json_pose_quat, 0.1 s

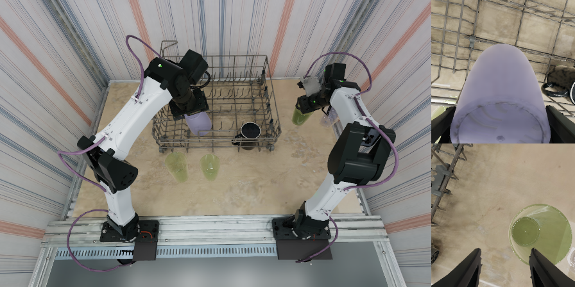R 454 -359 156, 50 14 -85, 35 -94 5, 40. L 342 69 262, 30 -12 -95, 22 -96 19, 69. Camera -112 -5 845, 49 0 -87, -1 -100 -1
{"right": {"position": [0.454, -0.359, 0.156], "rotation": [0.026, -0.946, -0.175, -0.270], "gripper": 0.040}, "left": {"position": [0.342, 0.069, 0.262], "rotation": [0.078, 0.978, 0.125, 0.144], "gripper": 0.069}}

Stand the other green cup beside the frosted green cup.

{"right": {"position": [0.460, -0.369, 0.149], "rotation": [0.014, -0.949, -0.179, -0.260]}, "left": {"position": [0.336, 0.077, 0.249], "rotation": [0.049, 0.983, 0.127, 0.123], "gripper": 0.028}}
